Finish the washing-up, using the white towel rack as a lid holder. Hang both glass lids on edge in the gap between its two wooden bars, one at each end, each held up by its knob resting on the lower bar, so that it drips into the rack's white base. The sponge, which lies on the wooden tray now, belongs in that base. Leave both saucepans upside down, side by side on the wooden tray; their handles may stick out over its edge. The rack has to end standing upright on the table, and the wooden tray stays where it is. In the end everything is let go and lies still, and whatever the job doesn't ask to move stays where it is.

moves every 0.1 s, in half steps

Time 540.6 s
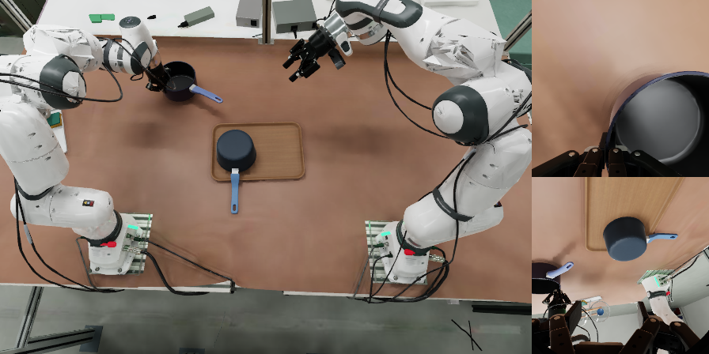C568 R518706429429564469525481405070e614630345 L393771461501600502557498582006e371640363

R458474530522506480500 L530386484500498486494
R460472532522508478500 L556392472500496474494
R464474534522508480500 L568404466498496470494
R464470532522510480500 L580414456498496464494
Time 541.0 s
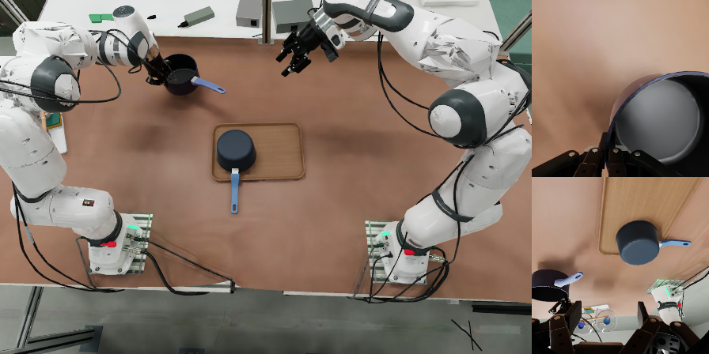C568 R512703432434572477522489403070e611630344 L399761461509600502555494583006e370636359

R466470530522510480500 L584422450498494460494
R470470528524510480500 L586426448498494458494
R472468524524510480500 L588424446500494458494
R474466520524510480500 L588422448502496458494
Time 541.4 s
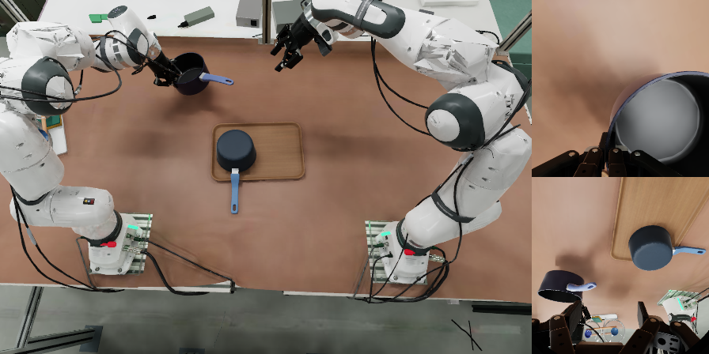C568 R508701435439578485519496402070e609630343 L410757456524597500551487585006e370634356

R478464518524510480500 L588422450504496458494
R482462514524510482500 L588420452504494458494
R486460510526510482500 L588420454504494458494
R490460508526510482500 L586422456506494458494
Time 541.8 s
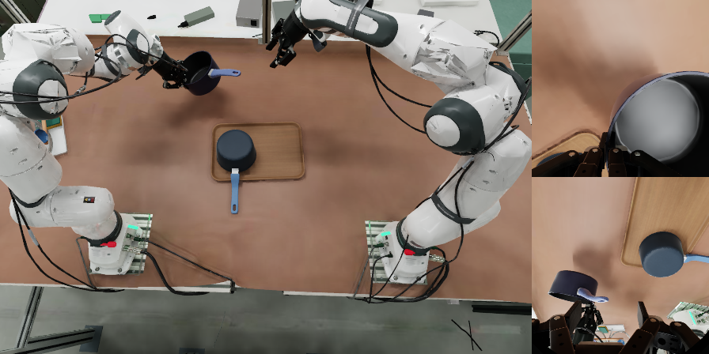C568 R504698437446584495517505402070e607630341 L423752451543590500545479587006e369631352

R494458504526510482500 L586422456506494458494
R496456498526510482500 L586422456506494458494
R498458496526510482500 L584422458506494460494
R502458490526510482500 L586420458506494458494
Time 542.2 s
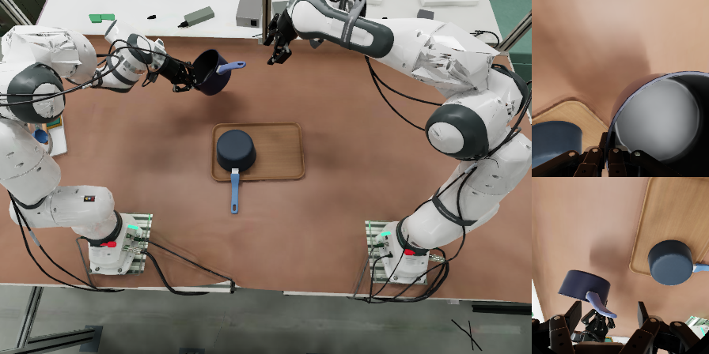C568 R502694437453588505516514402070e606628337 L436747445559580501537472588006e370630349

R506458486526510482500 L588418458506494458494
R510460484526510484500 L586418458506494458494
R514458478526512484500 L586416456506496458494
R518458474526512484500 L588414454506496456494
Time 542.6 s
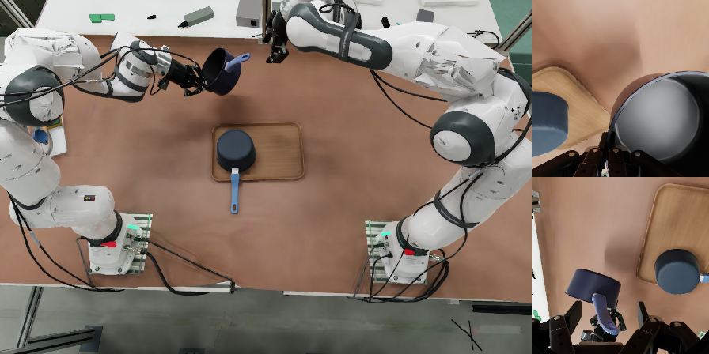C568 R502689435462591517515524404070e606626332 L450742440574567503527465590006e371629348

R520458470526510484500 L586412456506496456494
R522460466526510486500 L586410456506496454494
R522460466526508486500 L586408458508494454494
R524462468524508488500 L586408460508494454494
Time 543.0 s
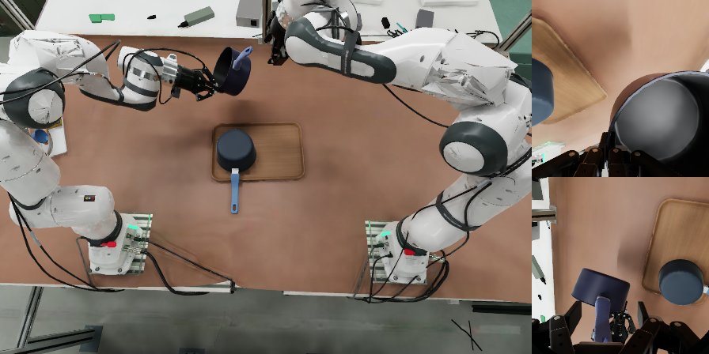C568 R503685431470592527516533407070e608624327 L463738435586551506517461591006e372629347

R522466470522508490500 L586408460508494454494
R520470474518508492500 L588408460508496454494
R518474478516506494500 L586410464508496454494
R512478484514506498500 L590412466508494454494
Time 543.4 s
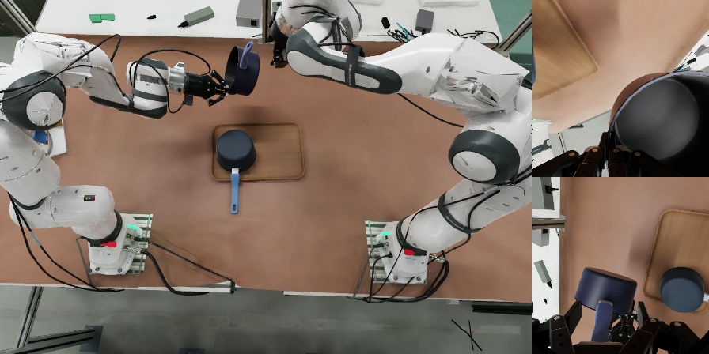C568 R505682427475591533516538409070e610622323 L475731429593535508508459591006e373629347

R510482490510504500500 L592414468506494452494
R506484494510504500500 L594418470506494452494
R506486496508504500500 L590420474506494454494
R504486496508504500500 L582424482508494456494
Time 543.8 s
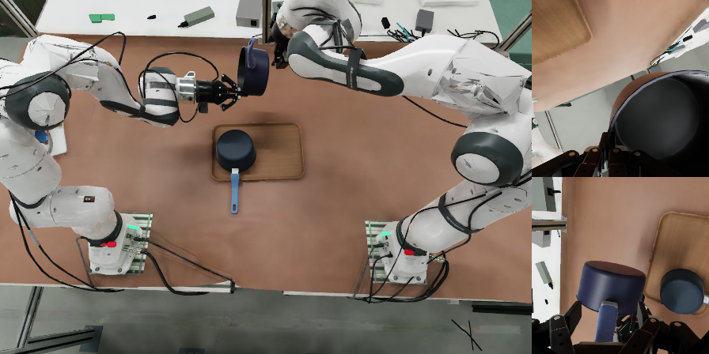C568 R506682427476591534516538409070e611622321 L487726423598518510498459591006e375630349

R504486496508504502500 L570428488508494460494
R502486494506504502500 L560430494508494464494
R502490494 L548430500508492470494
R502494496 L542430504508492472494
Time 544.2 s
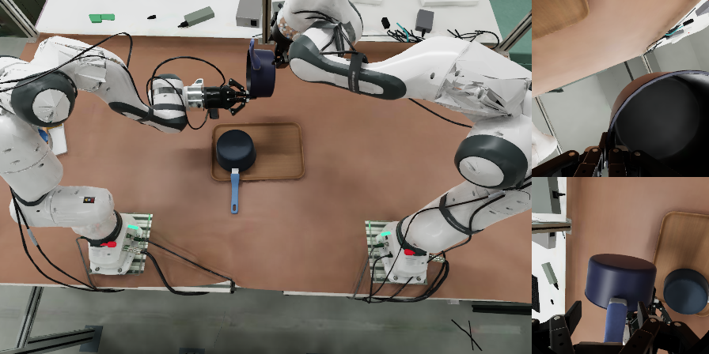C568 R506680426476590537514541410070e611621320 L495724419599507511493460591006e376632352

L538430506508494474494
L536432508508494476494
R498504504 L534434510508494476494
R498502504 L534434510510494478494
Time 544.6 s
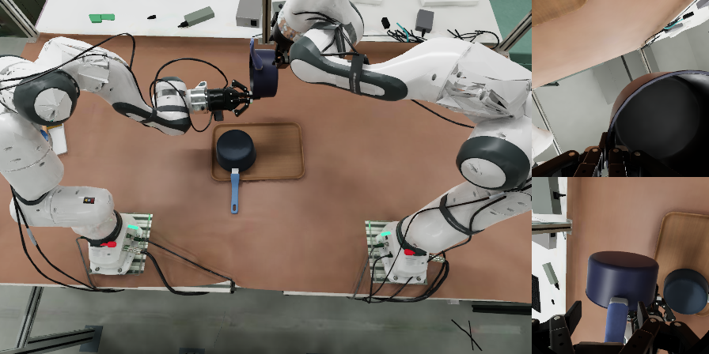C568 R507680426476589537514541410070e612621319 L498723418599502512490461592006e376633353

R498502504 L534434510510494476494
R498502504 L530434510510494478494
R498502504 L524436512508494480494
R498502504 L520438514508494484494
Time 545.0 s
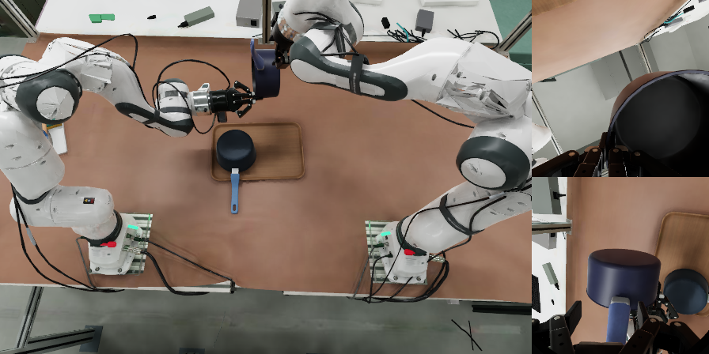C568 R507680426476589537514541410070e612621319 L500722417599499512488461591006e377634355

R498502504 L516438516508494484494
R498502504 L516438516508494484494
R498502504 L516438516508494484494
R498502504 L516440514510494486494
R498502504 L512448512508496488494
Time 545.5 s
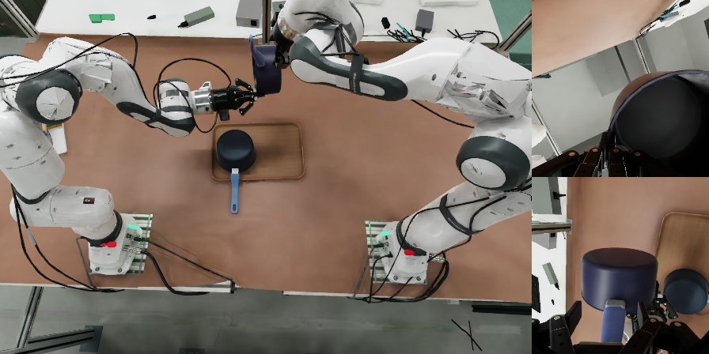C568 R507680426476589537514541410070e612621319 L502718418599494514485460590006e377634355

R498502504 L504464508506498492494
R498500504 L496482506
L492494502
L492500500
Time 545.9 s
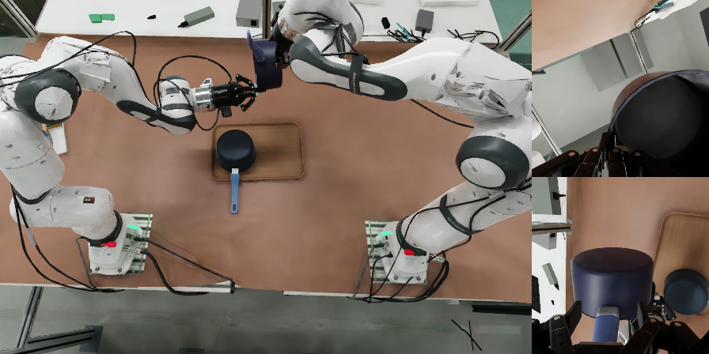C568 R507680426476590537514541410070e612621320 L502714420599491515483459589006e377634355

L496502496
L498502492
L500504492
L498504492
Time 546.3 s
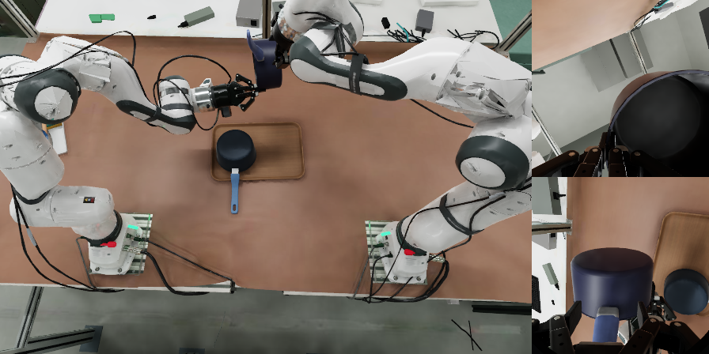C568 R507680426476589538514541410070e612621320 L502714420599491515483459589006e376634355

L498504494
L498502496
hold
hold
